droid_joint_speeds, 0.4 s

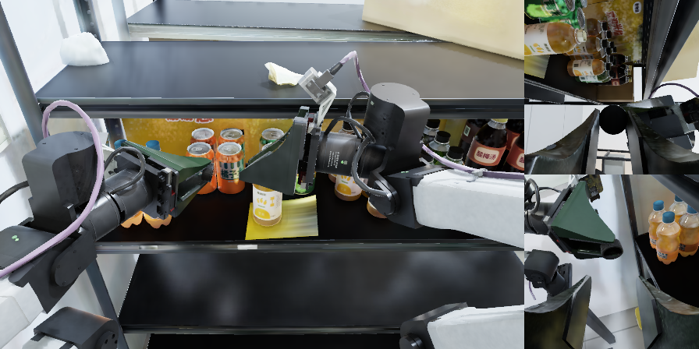R joints 21 57 29 32 -56 17, 208 11 551, 21 98 3, 95 -20 -25, 47. L joints -17 20 20 -6 12 -79, 216 91 537, 87 -48 -11, 1 -20 98, 28. Camera -243 1 862, 81 -1 -59, -1 -100 0

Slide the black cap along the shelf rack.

[0.07, 0.25, -0.07, 0.57, -0.08, 0.15, 0.46, -0.02, 0.00, 0.00, 0.00, -0.03, 0.01, 1.00]
